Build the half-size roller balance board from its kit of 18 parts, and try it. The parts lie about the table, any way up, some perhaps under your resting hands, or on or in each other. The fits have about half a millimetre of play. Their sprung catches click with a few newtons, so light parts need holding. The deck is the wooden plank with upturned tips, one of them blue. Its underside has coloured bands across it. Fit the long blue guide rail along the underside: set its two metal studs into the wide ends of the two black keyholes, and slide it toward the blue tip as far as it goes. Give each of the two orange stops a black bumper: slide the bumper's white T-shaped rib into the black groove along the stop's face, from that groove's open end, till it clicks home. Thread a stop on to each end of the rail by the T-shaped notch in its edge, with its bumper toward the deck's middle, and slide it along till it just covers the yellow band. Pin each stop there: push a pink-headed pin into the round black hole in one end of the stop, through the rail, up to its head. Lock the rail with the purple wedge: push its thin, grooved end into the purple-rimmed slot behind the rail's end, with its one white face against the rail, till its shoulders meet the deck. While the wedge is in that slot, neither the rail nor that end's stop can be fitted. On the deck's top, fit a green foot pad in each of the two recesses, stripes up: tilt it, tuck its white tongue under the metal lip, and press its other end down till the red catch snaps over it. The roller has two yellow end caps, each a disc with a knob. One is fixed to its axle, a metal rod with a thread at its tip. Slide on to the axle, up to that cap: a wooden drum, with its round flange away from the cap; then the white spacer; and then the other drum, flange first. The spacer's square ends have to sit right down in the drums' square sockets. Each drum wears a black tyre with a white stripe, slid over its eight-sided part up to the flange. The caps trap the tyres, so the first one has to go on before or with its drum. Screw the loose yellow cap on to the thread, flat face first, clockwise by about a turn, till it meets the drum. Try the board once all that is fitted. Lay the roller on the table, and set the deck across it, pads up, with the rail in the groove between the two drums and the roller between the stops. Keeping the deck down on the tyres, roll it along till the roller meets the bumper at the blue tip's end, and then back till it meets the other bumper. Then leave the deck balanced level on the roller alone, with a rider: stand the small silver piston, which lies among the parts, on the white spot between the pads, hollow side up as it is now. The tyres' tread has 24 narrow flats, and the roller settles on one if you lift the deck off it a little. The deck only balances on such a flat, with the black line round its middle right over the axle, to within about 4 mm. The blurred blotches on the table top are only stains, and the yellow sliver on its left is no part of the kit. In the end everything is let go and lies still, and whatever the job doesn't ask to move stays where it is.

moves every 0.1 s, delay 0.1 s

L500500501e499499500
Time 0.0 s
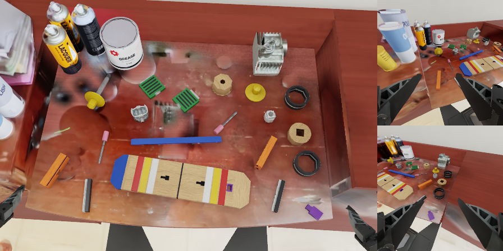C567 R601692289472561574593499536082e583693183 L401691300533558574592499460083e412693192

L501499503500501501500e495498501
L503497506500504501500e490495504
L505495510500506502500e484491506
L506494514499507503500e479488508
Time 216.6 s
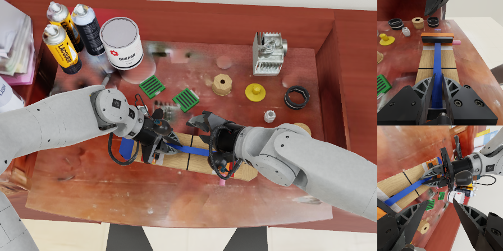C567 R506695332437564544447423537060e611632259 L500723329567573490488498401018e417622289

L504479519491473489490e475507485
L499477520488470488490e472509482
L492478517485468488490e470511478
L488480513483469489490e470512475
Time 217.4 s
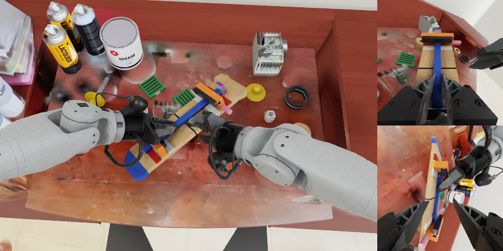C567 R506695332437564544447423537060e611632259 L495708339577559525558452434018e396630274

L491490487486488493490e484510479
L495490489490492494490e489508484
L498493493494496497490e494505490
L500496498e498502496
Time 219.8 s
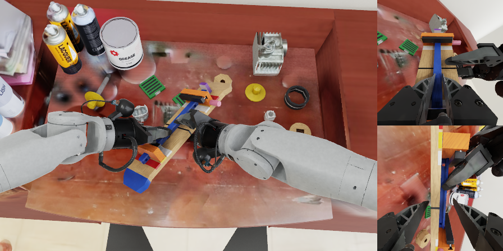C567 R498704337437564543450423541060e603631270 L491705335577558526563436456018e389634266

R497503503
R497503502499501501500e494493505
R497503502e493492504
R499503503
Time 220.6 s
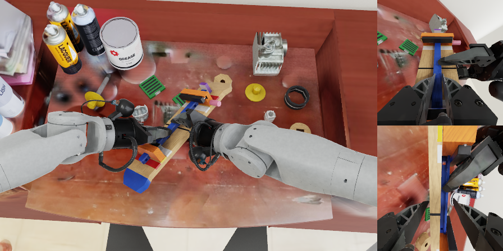C567 R496707338437564543451424542060e600630273 L491705335577558526563436456018e389634266

R499502502
R499502502500501501500e495494503
R498501502e494493503
R499501502
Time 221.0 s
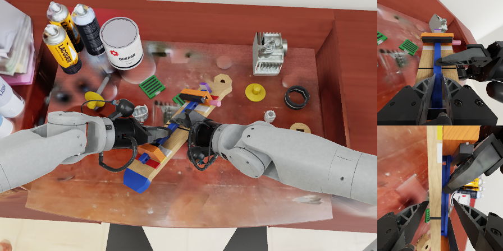C567 R495708338436564543452423543060e599629274 L491705335577558526563436456018e389634266

R499501503
R500501502
R500502501
R499502501
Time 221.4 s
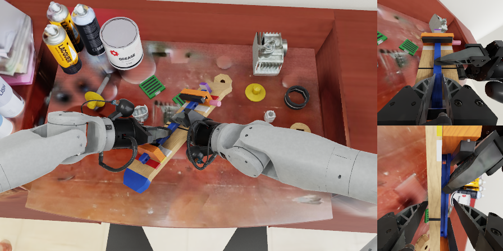C567 R494708339436564544452423543060e598629275 L491705335577558526563436456018e389634266

R499502502
R499501502500501500460e496495502
R500500501500501500460e497495501
R501499501500500500460
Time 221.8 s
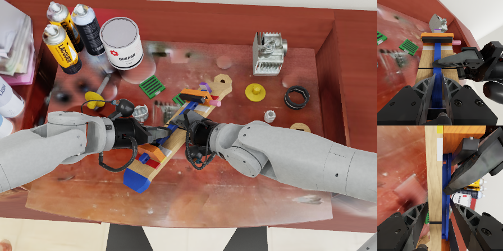C567 R494709339437564544453423543031e597628276 L491705335577558526563436456018e389634266

R501500500500500500471
R501500500500500500470
R501500500500500500470
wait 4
L500500500500500500514
L500500500500500500512
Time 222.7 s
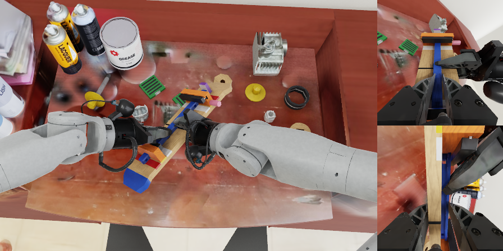C567 R494709339436564543453423543031e597628276 L492705334577558526563436456020e389634266

L499500500500500500509
R498495502 L498504499
R498495502 L499504499
R498497502 L499504499
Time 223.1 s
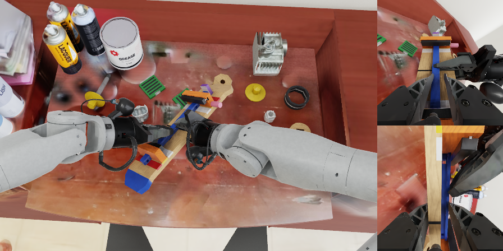C567 R494710339437565543452424544031e597628276 L492704335578557526562435456029e389634265

R498497501 L494500497
R498497501 L489497495
R499497501 L487495495
R499497501 L488495495
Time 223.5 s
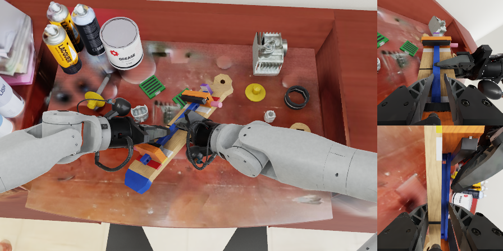C567 R494710339437565543452424544031e597628276 L489702334578557526562436456029e388634263

R499497501 L491496496
R498497501 L492495496
R498497502 L491494496
R499498501 L490492496
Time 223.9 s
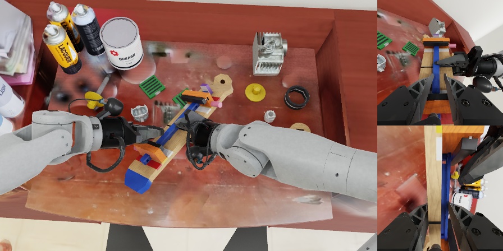C567 R494709339437564543452424544031e597628276 L485698333578557526562435456029e385635258

R499498501 L489492496
R499498501 L490492497
R499498501 L494490499
R499498501 L498488499
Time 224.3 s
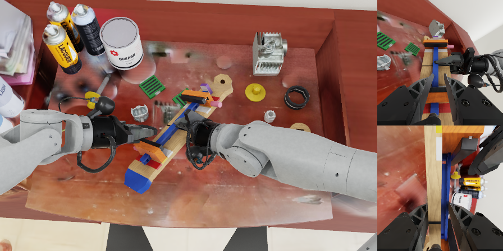C567 R494709339437564543452424544031e597628276 L482695332578557526562435456029e383636254

R499498501 L499487499
R499498501 L499488499
L499488500
L499488500
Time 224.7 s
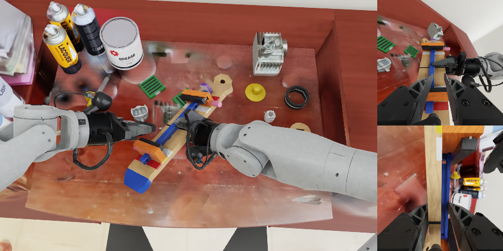C567 R494709339437564543453424544031e597628276 L482689331578557526562435456029e383636253

L498488500
L498494500
hold
L499503499
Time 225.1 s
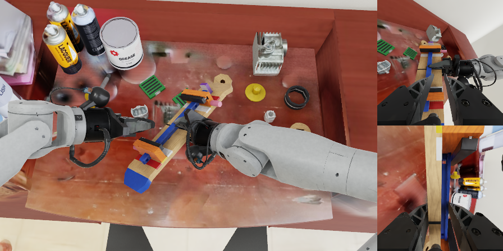C567 R494709339437564543453424544031e597628276 L482684332578557526562435456029e383636252

L499504499
L500503499
L500502499
L499502499
L499503499
L500503499
L500503499
L500503499
L499502499
L499502499
L500502499
L500503500e501499502
L501506503502502502500e502495505
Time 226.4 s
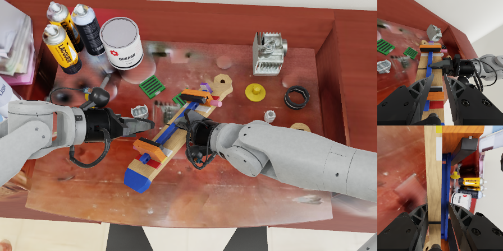C567 R494709339437564543453423544031e597628276 L482685332578557526562435456029e383635252

L503509505506504504500e505489509
L502513507508506507500e507482512
L500516506510508509500e510477514
L497518506512510511500e513471514
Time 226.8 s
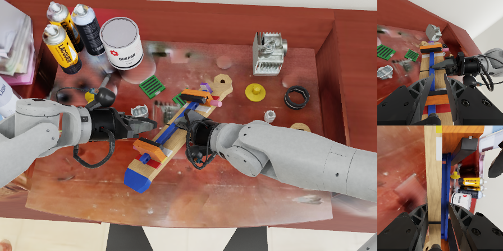C567 R494709339437564543453423544031e597628276 L483689334576559527563444445029e385630255

L491520503513513514500e516467513
L482521500514516517500e519463510
L471521496513518519500e522460506
L458520490511520521500e524458501
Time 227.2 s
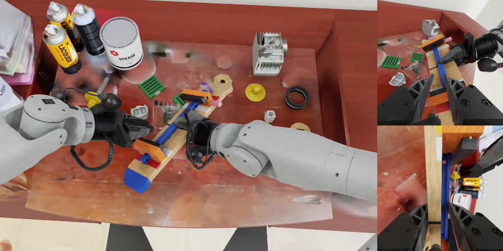C567 R494709339437564543453423544031e597628276 L477698334568569524555473421029e393615259

L446517486509521523500e526458496
L435512481506520524500e528459492
L426506476502519524500e528462488
L420499472499517524500e527466484
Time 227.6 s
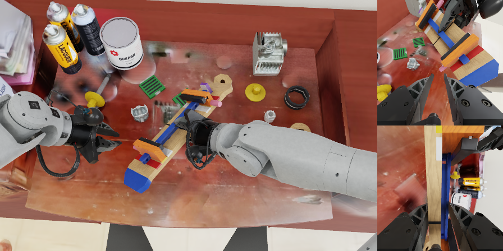C567 R494709339437564543453423544031e597628276 L456703327553584514534494406029e402601257

L420492470498514523500e526470482
L426486470497510521500e524475482
L436484472496507517500e520480484
L452485478496504512500e515487488
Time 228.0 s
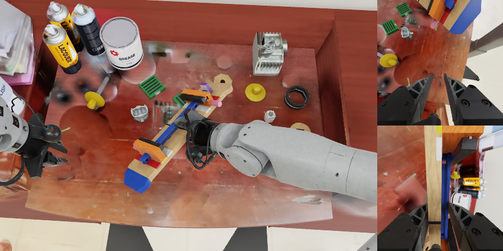C567 R494709339437564543453423544031e597628276 L425701315527596502515499401029e411590251

L470490486497502508500e509492493
L487496495499501504500e504497497
L496499499
hold
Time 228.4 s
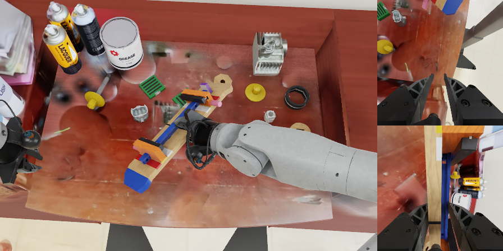C567 R494709339437564543453423544031e598627275 L415697310518598499511497401029e414587248

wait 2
R508486506502504500490e507497492
R526455516506511500490e523492474
R539429519510515502490e534491459
R532436513509512503490e528494463
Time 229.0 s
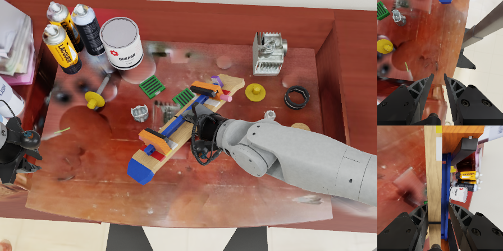C567 R501698343442562553457421544031e601626270 L415697310517598499511497401029e414586248

R513471502504505501490e512498483
R502496497
R501502498
hold
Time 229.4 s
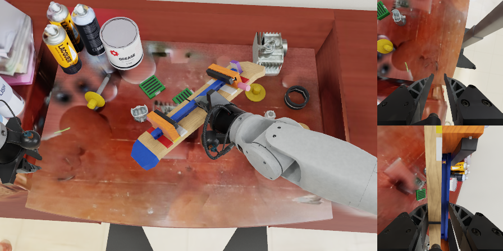C567 R507686345445557561461418542031e607624262 L415697310517599499511497401029e414586248

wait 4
R500501500510490490490
R500501500520480479490
R500501499523477476490
R501500500523477476490
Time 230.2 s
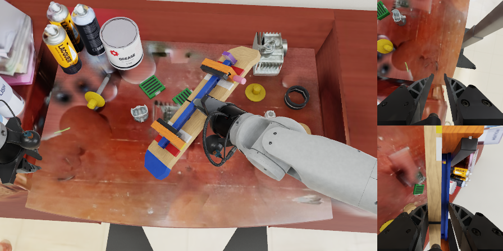C567 R507686345445557561439423517031e606622262 L415697310517599499511497401029e414586248

R501500500523477476490
R500500500524477476490
R501500501524477476490
R500501500523477475490
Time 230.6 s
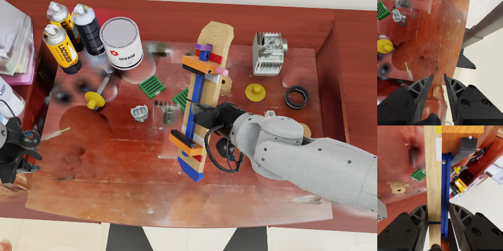C567 R507686345445557561417454468031e602615262 L415697310517599499511497401029e414586248

R500500500523477475490
R501499501523477476490
R502500502523477476490
R502500502524477476490
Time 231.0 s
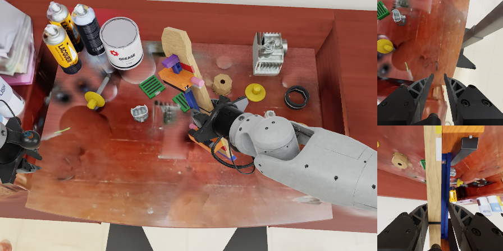C567 R507686344445558560428502431031e598608262 L415697310517599499511497401029e414586248

R502500502524478476490
R501499502524478476490
R500499500524477476490
R501499501524477476490
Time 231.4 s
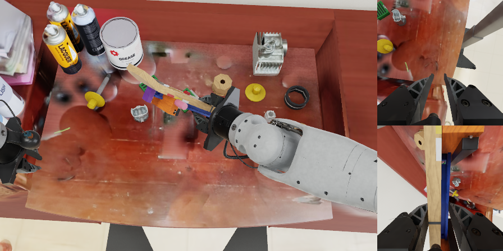C567 R507686344445557561471555422031e590600261 L415697310517599499511497401029e414586248

R501500501523477476490
R501499502523477476490
R502498503524477477490
R502498504525477477490
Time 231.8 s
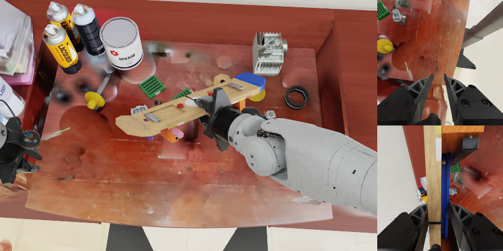C567 R507686344445558559524579444031e582594261 L415697310517599499511497401029e414586248

R502498503514488487490
R502498502504498497490
R501498502
R500499502
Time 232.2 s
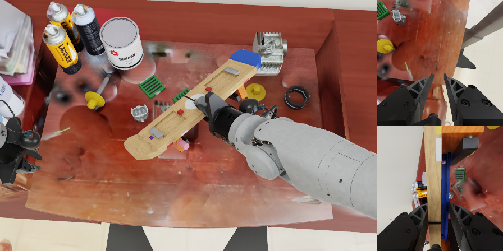C567 R507686344445558560539581457031e578591260 L415697310517599499511497401029e414586248

R500498502
R500498502
R500498502
R500498502
R500498502
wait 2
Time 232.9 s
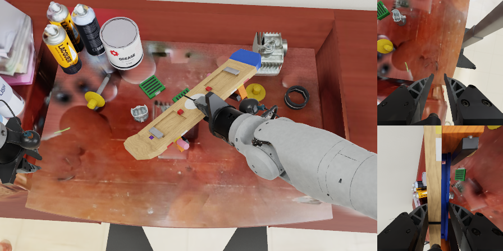C567 R507686344445558560539582457031e577591261 L415697310517599499511497401029e414586248

hold
R498501503500502501490e498501503
R494506508500505504490e492504511
R488514513500509507490e484509522
R486523516500512507490e477514531
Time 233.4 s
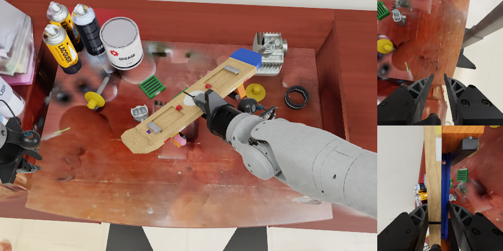C567 R506687348447555565533584456031e575592264 L415697310517599499511497401029e414586248

R485532515501514507490e471521537
R485540512501516505490e466528540
R487548503501517502490e463534540
R487551494501515500490e462539536
